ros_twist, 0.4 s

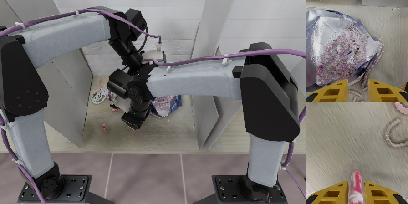R 210 63 61, 11 21 -97, 88 -47 0, 13. L 333 10 166, 1 -48 -88, -100 -3 0, 18. Camera -81 -9 549, 62 1 -78, 0 -100 -1

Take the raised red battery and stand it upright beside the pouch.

right_twist: {linear: {x: -0.001, y: -0.003, z: -0.024}, angular: {x: -0.06, y: 0.03, z: -0.01}}
right_gripper: {position: 0.008}
left_twist: {linear: {x: -0.001, y: 0.001, z: -0.004}, angular: {x: 0.01, y: 0.01, z: 0.00}}
left_gripper: {position: 0.017}
